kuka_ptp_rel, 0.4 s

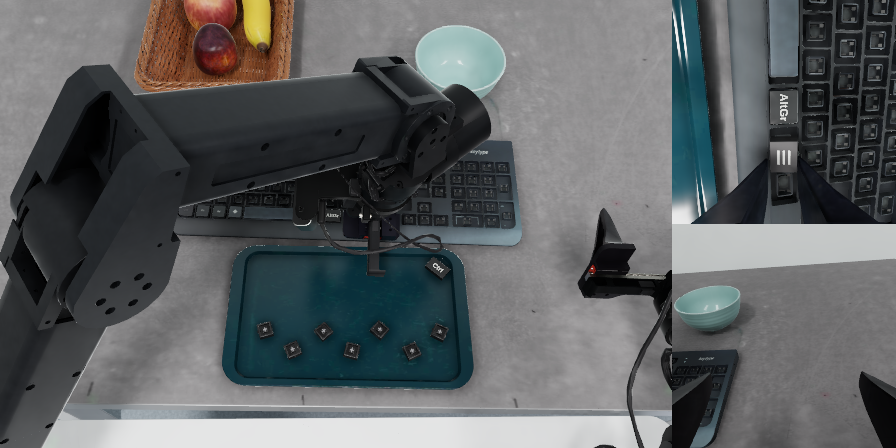R joints 1 1 0 -11 1 4, 239 -304 127, 97 0 -24, -2 -100 -7, 88. L joints -54 131 104 -59 -17 -140, 311 -30 28, 25 13 -96, 97 -5 25, 14. Camera -33 5 623, 48 0 -87, -1 -100 0

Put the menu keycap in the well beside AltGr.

L: PTP_REL {A1 0.69, A2 -0.35, A3 0.79, A4 -1.30, A5 0.23, A6 0.68}
L: GRIP(7.7)
